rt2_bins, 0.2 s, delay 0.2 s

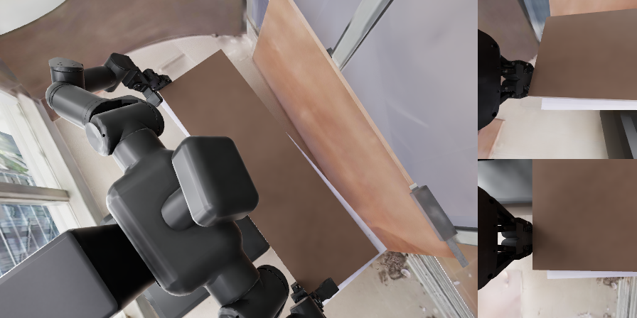R 87 -455 -1, 7 0 -100, -3 -100 0, 0. L 175 570 0, 44 0 -90, -90 2 -44, 0. Camera 92 -62 1325, 10 13 -99, 79 -61 0

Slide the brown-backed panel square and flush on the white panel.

0 132 125 128 127 129 130 255 121 123 128 128 128 130 255
